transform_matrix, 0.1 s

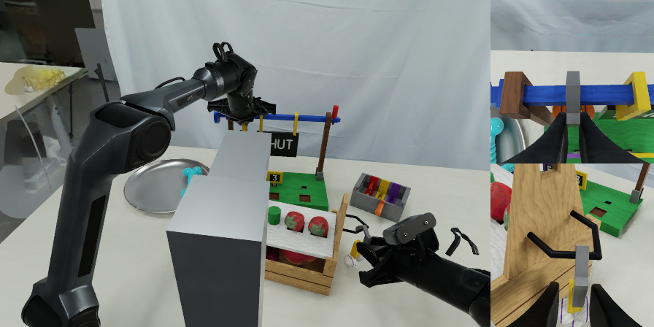R 250 -169 121, 71 56 -43, 62 -78 1, 21. L 537 128 214, 63 7 -77, 10 -100 -1, 7. Camera -176 -22 566, 81 17 -56, 20 -98 0
right matrix: 0.335 0.622 0.708 0.250 0.272 -0.783 0.560 -0.169 0.902 0.005 -0.431 0.121; gripper: 0.021
left matrix: 0.768 0.099 0.633 0.537 0.072 -0.995 0.067 0.128 0.637 -0.006 -0.771 0.214; gripper: 0.007

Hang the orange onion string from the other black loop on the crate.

right matrix: 0.335 0.622 0.707 0.247 0.272 -0.783 0.560 -0.173 0.902 0.005 -0.431 0.123; gripper: 0.022
left matrix: 0.768 0.099 0.633 0.532 0.072 -0.995 0.067 0.129 0.637 -0.006 -0.771 0.213; gripper: 0.000
